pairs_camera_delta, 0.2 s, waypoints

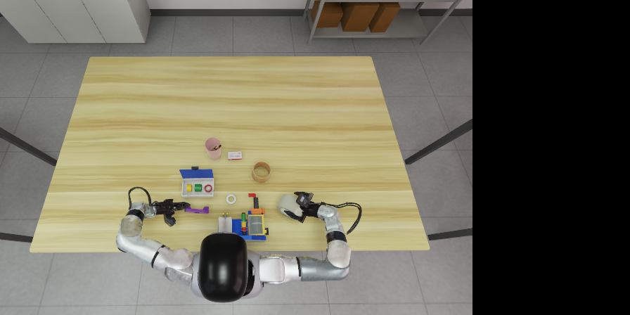R 224 184 987, -65 -13 75, -54 77 -34, 83. L -206 201 1017, 84 0 54, 51 -34 -79, 12. Camera 1101, 0 -40 -92

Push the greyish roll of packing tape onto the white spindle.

R: position x=+4 y=-2 z=-2 rotation rx=-0.2 ry=+0.4 rz=-0.1 grip=+1 | L: position x=+0 y=+0 z=+0 rotation rx=-0.2 ry=+0.5 rz=-0.5 grip=-7
